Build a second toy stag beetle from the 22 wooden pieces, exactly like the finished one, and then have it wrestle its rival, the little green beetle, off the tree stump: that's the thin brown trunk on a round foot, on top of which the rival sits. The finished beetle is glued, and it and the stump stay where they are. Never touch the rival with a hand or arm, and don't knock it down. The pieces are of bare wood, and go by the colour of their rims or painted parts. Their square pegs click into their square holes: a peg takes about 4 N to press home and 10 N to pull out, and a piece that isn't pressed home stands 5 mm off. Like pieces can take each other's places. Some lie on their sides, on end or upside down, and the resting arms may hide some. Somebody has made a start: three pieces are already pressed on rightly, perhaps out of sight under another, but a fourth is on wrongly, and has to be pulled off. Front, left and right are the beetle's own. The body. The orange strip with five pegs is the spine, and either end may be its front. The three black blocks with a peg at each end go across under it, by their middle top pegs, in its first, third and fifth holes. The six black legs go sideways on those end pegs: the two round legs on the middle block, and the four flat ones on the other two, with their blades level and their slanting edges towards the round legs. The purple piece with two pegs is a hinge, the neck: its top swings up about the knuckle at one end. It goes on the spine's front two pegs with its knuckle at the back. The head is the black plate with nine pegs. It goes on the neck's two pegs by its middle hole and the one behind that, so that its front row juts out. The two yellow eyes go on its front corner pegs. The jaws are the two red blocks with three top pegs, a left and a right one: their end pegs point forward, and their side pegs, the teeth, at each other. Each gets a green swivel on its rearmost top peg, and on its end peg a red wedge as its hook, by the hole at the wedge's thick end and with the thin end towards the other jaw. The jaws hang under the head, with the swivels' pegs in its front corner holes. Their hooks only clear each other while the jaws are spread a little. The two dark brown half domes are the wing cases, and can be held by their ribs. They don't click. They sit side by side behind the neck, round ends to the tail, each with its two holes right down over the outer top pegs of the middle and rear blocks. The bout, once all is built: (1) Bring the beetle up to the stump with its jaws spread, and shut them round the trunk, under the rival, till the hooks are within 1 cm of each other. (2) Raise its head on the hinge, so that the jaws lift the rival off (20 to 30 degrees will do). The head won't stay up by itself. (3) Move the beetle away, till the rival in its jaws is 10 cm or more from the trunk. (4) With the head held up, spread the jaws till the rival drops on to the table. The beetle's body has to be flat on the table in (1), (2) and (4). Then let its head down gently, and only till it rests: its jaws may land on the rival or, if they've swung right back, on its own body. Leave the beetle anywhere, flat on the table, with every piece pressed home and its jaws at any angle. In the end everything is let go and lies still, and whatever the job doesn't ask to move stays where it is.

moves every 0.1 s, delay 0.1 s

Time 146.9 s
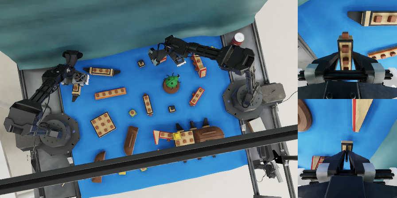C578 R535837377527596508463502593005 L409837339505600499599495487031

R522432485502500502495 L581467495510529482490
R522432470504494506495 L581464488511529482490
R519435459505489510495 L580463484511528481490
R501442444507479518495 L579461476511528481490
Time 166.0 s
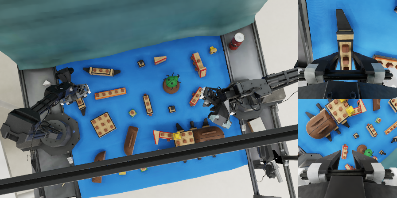C578 R557785300469595492412475541029 L406847322499600500591501542031

R498504499 L501506497500500499490
R498505500 L501507496
R498505499 L500500500
R498505500 L500500500
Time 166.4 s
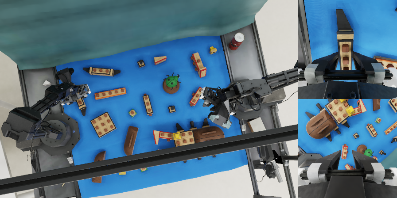C578 R557785300469595492412475541029 L406848322499600500591501542031

R498505500 L500500499
R498505500 L500498500
R498504500
R498505500 L500499500501500500525
R498505500 L501499500501500500525
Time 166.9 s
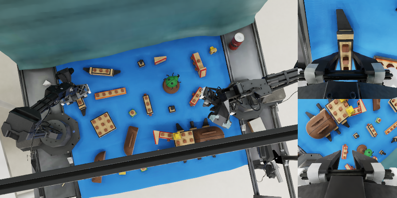C578 R557785300469595492412475541029 L406848322499600500591501542032

R498504500 L500499500500500500521
R498505500
R498506500
R498505500
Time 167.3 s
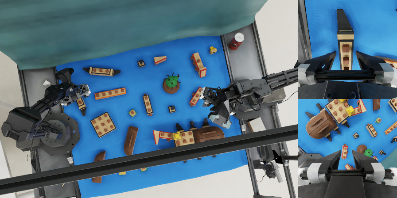C578 R557785300469595492412475541029 L406848322499600499591501542054

R498505500
R498504500 L501499501
R498505500
R498504500
R499504499
R498504500
R498504500
R499505500
R498503500
R498503500 L501489499
R498504500 L501478500
R498504500 L501463500
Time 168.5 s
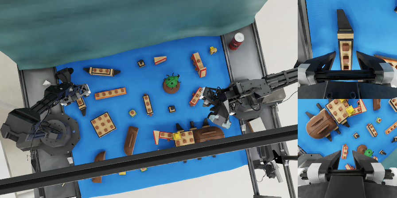C578 R557785300470595492412475541029 L406846322500600500591500542054

R498504500 L501454500
R499503500 L520456510501501500500
R499503500 L540463520500502500500
L561473524500505500500
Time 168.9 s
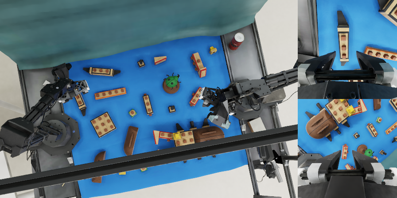C578 R557785300470595492412476541029 L410832324500600500591500542054

R499503500 L571479523500505500500
R499503500 L577486516500505500500
R500502500 L579491510500506500500
R499502500 L580495501499506500500
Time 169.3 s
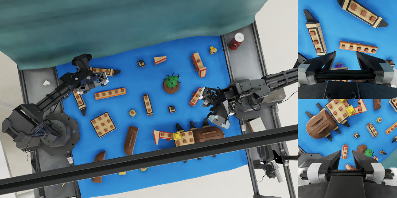C578 R557785300470595492412476541029 L435825331500600501593499537054

L580497495500505500500
R499502500 L579501486500504500500
R499502500 L577503479500504500500
R499502500 L573505472500505500500
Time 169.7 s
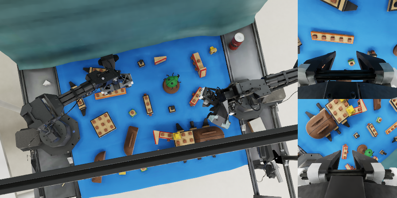C578 R557785300470595492412476541029 L462825328500600500595500532054

R499502500 L570506469500505500500
R499502499 L562508467500504500500
R499502500 L554508466500503499500
R499502500 L541512472
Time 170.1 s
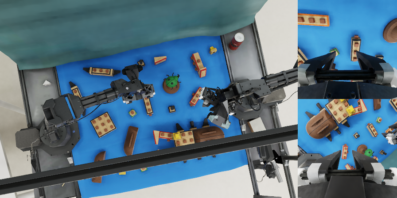C578 R557786300470595492412476541029 L486829317500600499596501526054

R499502500 L531516478501501499500
L518520489
R499502500 L509520497
L504512503
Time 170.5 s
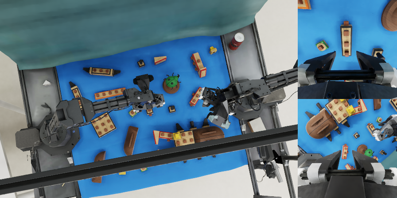C578 R557786300470595493412476542029 L495836309499600499597501524054

L501504503
L499500502
R500502500 L499498501
L499497501
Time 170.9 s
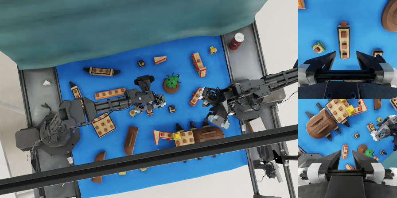C578 R557786300471595493412476542029 L496839309500600499597500524054

L499498502
L499498502
L499498501
L499498501
L499498502
L499498501
L499498502
L498498502
L499497501
L498498502
L498498501
L498498501
L499497501
L498499501
L499498502
L499498502
L499498501
L498498502
L499497500
L499498501
L497495500
L495495498500499500500
L495493499
L496496499
L497497500
L500498500500499499500
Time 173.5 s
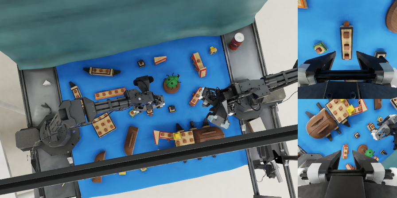C578 R557786300471595493412476542029 L494840309499600499597502525054

L500498500
L499501500
L499503501
L499505501
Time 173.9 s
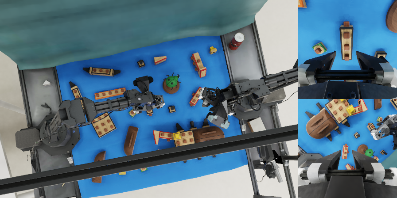C578 R557786300471595493412476542029 L495841309499600499597501525054

L498504501
L499504501
L498506501
L498505501
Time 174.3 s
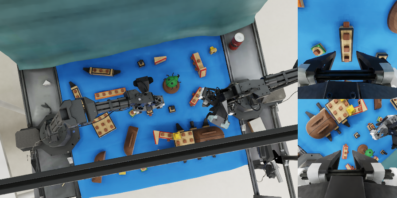C578 R557786300471595493412476542029 L495843309499600499597501525054

L499505500
L499506500
L498505500
L498505500
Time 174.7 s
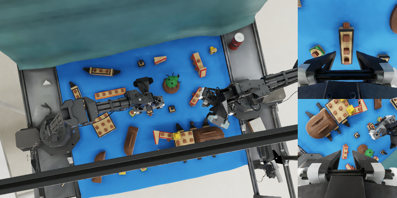C578 R557786301471595493412476542029 L495845309499600499597501525054

L499506501
L498505501
L498503500
L498502500
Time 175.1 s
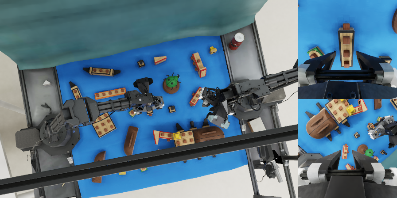C578 R557786301471595493412476542029 L495847309499600499597501525054

hold
hold
hold
hold
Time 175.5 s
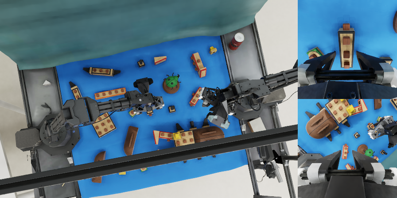C578 R557786301471595493412476542029 L495848309499600499597501525054

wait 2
L500498501
L500498500
L501498501
L501498500
L501498501
L502498501
L501498501
L501497500
L501498500
L502497501
L502497501
L502497500
hold
L501498500
L501498501
L501498501
L501497502
L501498501
L501498501
L501498501500499499460
L501498500500500500460
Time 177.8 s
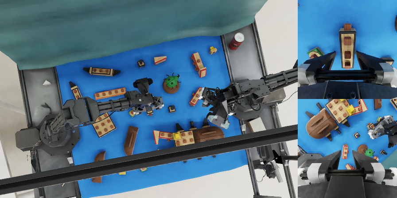C578 R557786300471595493412476542029 L494848309499600499597501525048

L501498501500499499460
L501497501500500499470
L501498502500500499470
L501498500500500500470
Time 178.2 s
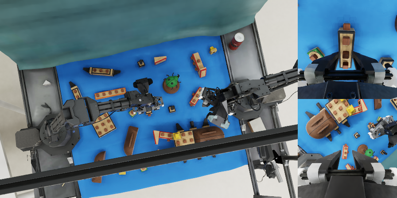C578 R557786300471595493412476542029 L494848309499600499597501525032

L501498501
L500497501
L502496501
L501497501
L501498501
L502498501
L501498501
L501498499
hold
L502498501
L502498500
L501497501
L502498501
L501498501
hold
L501498501
L501498501
L501498501
hold
L501498501
L501498501
L501497501
L502497501
L501498500
L502497501
R512498508502497499526 L502497501
R525494516503495499526 L502498500
R506489527508488496515 L501497501
R480487532512482494500 L502498500
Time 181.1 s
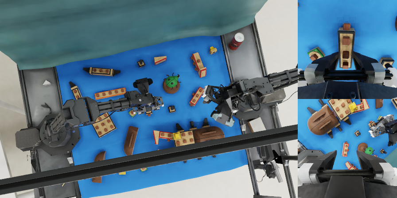C578 R561784304472596494410476536054 L494848309499600499597502525031

R452490537512480492500
R439494538511480492500
R435502541509481493500
R436507543507482493500 L502498501
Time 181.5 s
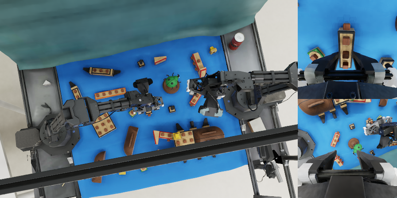C578 R545782316482598502402482508054 L494848309499600499597502525031

R440513548506483494500 L501498501
R443518551505484494500 L502497501
R448524552503485494500 L501498501
R452526553502486494500 L502498502
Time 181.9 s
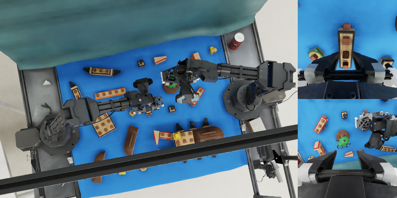C578 R523788332490599505401491485054 L494848309499600499597502525031

R456529555502486496500 L502498501
R460531555501487496500 L501498501
R464535554501488497500
R466539554500489497500 L502498501
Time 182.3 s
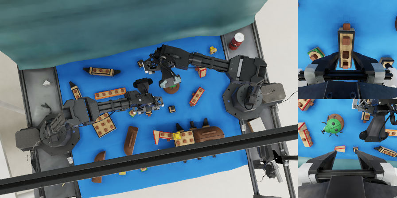C578 R507801350497600505405499468054 L494848309499600499597502525031

R466541547500491498500
R465541541500493499500 L501498501
R465539527501496500500
R467536519 L502498501
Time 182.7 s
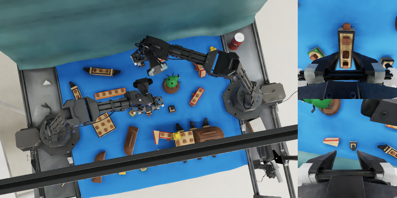C578 R494820366502600504409503459054 L494848309499600499597502525031

R474532511 L501499501
R481527508501499503500 L501498501
R489520505501499503500 L502497502
R493513501501499503500 L501498501
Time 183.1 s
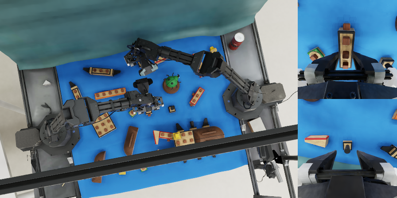C578 R486836370502600503409503459054 L494848309499600499597502525031

R497501501501499503500
R500495500 L502498501
R501491499 L501499501
R502491499
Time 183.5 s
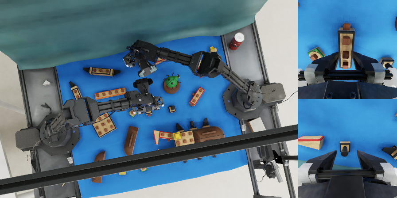C578 R484840371500600504409502459054 L494848309499600499597502525031

R502491499 L501498501
R503491499 L501498501
R502490499 L501498501
R502490500 L502498501
R501489498 L502497501
R501489499
R501489499 L502498501
R502490499
R502490500 L501498502
R501490499 L501499501
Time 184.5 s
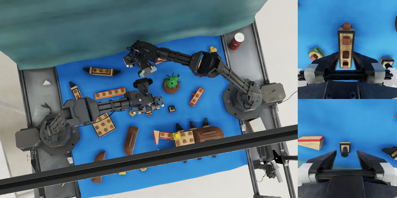C578 R485840370500600504409502458054 L494848309499600499597502525031

R501489500 L502498501
R500487500 L501498502
R500488500 L501499500
R500487501 L501499501
R500487500 L502498501
R500488499
R500487501
R500487501 L502498500
R500489500 L501499501
R499487499
R499489500 L502497501
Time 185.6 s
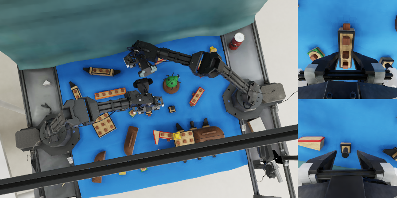C578 R485841370501600504409502458054 L494848309499600499597501525031

R499489501 L501498501
R501491502
R502491505500501501500
R503493504
R502496504
R500498503
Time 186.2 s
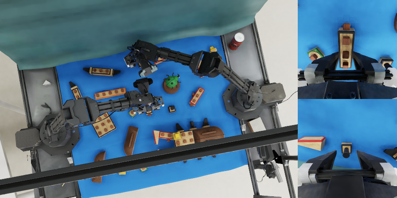C578 R486841371501600503409503458054 L494848309499600499597501525031

R499499502
R500502501
R501504502
R501504501
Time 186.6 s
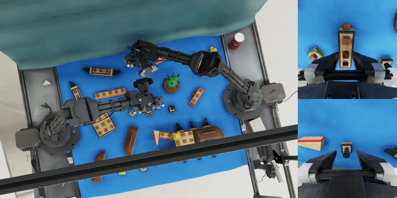C578 R486842371500600503409502458054 L494848309499600499597501525031

R500504501
R501507502
R501507500
R501507500
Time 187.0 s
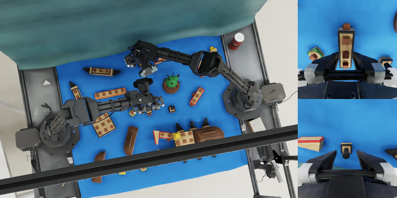C578 R485843371500600504409501459054 L494848309499600499597501525031

R500507501
R501507500
R502506501
R501504500
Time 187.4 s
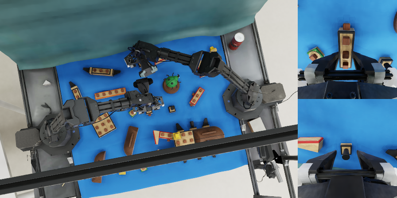C578 R485844371499600504409501459054 L494848309499600499597501525031

R502505500
R502504500
R501504499
R501504500
R501502500
R502504500
R501503501
R502504500
R501504500
R501503500
R502504500
R501503500
R501502500
R501502500
R501502501
R501503500
R501504499
R502504500
R501503500
R500503499
R502504501
R502502500
R502504501
R502506502
R502506501499501499500
R502507501
R503508501
R503508503
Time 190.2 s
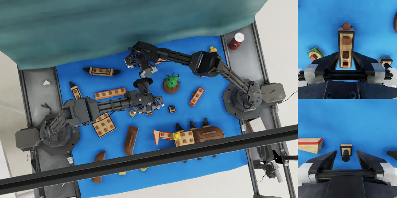C578 R485845371500600503409501459054 L494848309499600499597501526031

R502507502
R503508502
R504508501
R502504502
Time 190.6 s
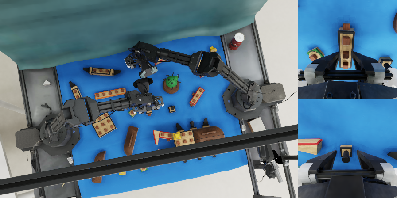C578 R485846371500600503409501459054 L494848309499600499597501526031

R502503502
R502504502
R502503501
R502504501
R502503502
R502503502
R502504501
R502503501
R502504502
R502504501
R502504502
R502504502
R502503502
R502502502
R502504501
R502503502
R502504502
R502503501
R501502502
R502502502
R502503501
R502503503
R502503501
R500500502
R498498503
R499499502
R499500503
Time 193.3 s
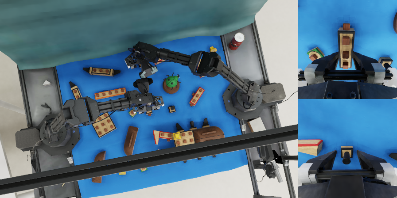C578 R486847371501600503409502459054 L494848309499600499597501526031

R498499502
R499501502
R498499502
R498499502
R498499502 L498501499
R498499503
R498499503
R498499502
R498499502
R498499502
R498499503
R498499502
R498498502
R499500502
R498500502
R499500502
hold
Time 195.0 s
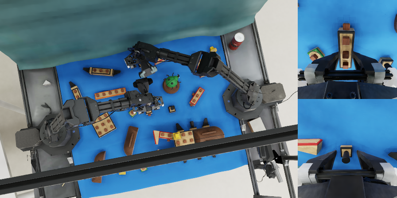C578 R485846371501600503409502459054 L494848309499600499597501526031

hold
R500500502
R499499502
R500501502
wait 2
R499500501500501501460
R499500502500501501460 L501500502
R500499502500501500460
R500500500499501500469
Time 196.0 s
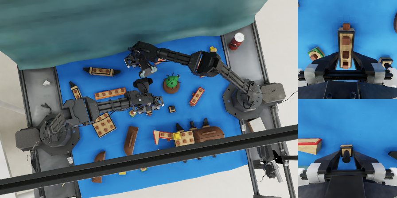C578 R485847372500600503409501459031 L494848309499600499597501526031

R499500500500500500469
R499500500500500500469
hold
hold
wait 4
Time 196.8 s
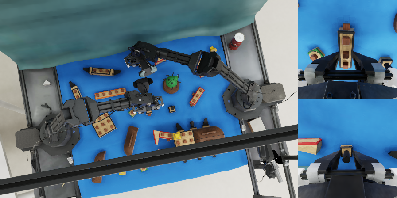C578 R485847372500600503409501459031 L494848309499600499597501525031

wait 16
R499498499
hold
hold
L500488500
L500475500
L502461498502503498490
L504452497503505496490
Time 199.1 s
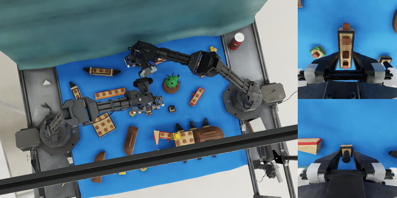C578 R485847372500600502409501459031 L494844309498600499597502525031

L508458492509517493490
L512467487513527491490
R500487499 L516472477517535489490
R500476499 L515474474518538490490
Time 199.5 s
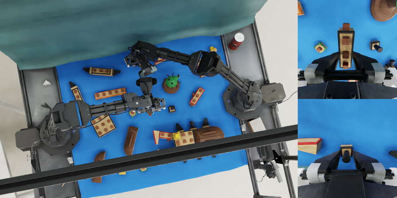C578 R485847372500600502409501460031 L497832306507599509600492503031

R503461499 L515474472519539490490
R502448499 L514473472519539489490
R511455494502500504490 L514472469520539489490
R521469488503500504490 L513471467520539489490
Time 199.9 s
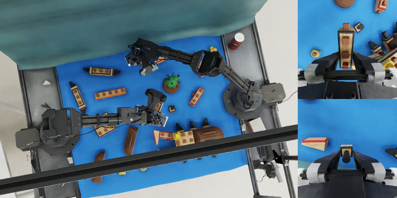C578 R488838371503600501409503459031 L503823296527594522588485454031

R521472468506502505490 L511472464520538490490
R515468450509503507490 L509472464519537490490
R507461434510502510490 L506475465518534491490
R502459427510500513490 L505476467517531491490
